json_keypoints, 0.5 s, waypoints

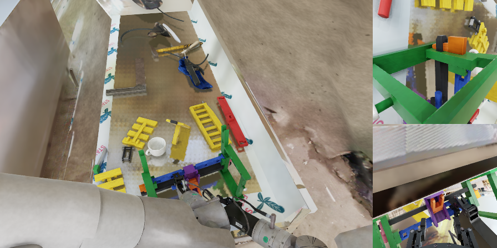R 393 -51 57, 73 57 -37, -46 82 34, 47. L 464 43 51, 70 14 -70, 69 16 71, 11. Camera 121 71 694, 68 -10 -73, -15 -99 0
{"right": {"points": [305.0, -119.8, 101.7, 408.5, -78.8, 45.7, 377.5, -24.0, 68.7]}, "left": {"points": [380.2, 26.8, 135.6, 474.5, 45.7, 62.2, 453.0, 40.7, 39.9]}}

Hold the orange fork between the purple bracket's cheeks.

{"right": {"points": [305.0, -119.9, 101.6, 408.7, -79.2, 45.6, 377.3, -23.7, 68.8]}, "left": {"points": [379.5, 23.0, 135.8, 469.2, 42.8, 57.9, 455.7, 38.6, 43.8]}}
